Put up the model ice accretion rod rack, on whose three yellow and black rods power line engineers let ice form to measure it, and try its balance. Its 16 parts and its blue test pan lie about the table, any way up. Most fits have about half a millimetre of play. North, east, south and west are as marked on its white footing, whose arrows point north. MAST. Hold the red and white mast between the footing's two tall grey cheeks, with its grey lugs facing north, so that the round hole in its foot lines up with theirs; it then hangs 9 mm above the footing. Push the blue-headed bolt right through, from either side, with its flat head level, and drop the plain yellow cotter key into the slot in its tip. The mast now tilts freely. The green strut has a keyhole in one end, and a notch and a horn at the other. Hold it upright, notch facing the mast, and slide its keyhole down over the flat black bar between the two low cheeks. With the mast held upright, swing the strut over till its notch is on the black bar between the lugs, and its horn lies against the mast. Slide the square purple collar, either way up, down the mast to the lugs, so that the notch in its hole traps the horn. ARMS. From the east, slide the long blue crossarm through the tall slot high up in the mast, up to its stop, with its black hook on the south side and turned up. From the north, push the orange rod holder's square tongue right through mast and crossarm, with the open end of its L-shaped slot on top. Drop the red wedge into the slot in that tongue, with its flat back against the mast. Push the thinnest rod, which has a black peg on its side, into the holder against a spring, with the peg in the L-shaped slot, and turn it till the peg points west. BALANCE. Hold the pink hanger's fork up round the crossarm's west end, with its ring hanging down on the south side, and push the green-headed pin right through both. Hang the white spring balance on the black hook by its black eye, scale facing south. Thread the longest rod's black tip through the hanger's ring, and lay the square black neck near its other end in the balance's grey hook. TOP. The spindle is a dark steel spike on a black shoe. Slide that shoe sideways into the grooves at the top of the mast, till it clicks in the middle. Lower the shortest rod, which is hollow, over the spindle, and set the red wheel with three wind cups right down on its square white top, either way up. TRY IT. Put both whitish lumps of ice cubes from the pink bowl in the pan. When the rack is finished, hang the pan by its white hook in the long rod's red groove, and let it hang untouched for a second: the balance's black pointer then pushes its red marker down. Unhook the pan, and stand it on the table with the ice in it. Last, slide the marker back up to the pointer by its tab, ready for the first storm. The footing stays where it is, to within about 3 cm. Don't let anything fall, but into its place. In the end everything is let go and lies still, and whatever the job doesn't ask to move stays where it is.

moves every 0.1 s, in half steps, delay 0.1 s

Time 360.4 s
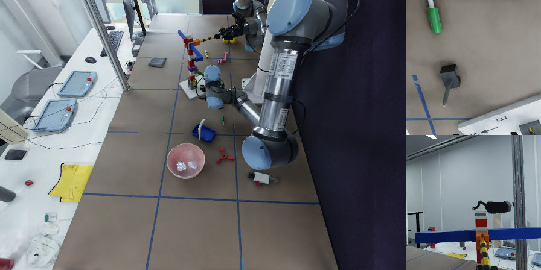C554 R513665557412499452452503588013 L508716487504585552400502503057

L524528465476498501500
L522524469480498501500
L522524469478500501500
L522526469478500501500
